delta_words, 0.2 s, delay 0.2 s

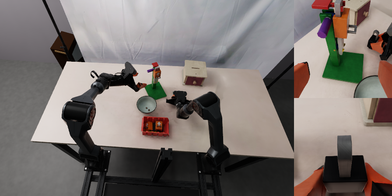R 227 923 613, 5 51 86, 100 0 -6, 44. L -27 728 598, 74 50 45, 52 -1 -85, 90. Camera 943, 2 84 54, 100 -2 0

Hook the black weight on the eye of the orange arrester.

R left 10 up 40 tipnear 1 ccw 2 close 44 L right 0 tipaway 0 open 1
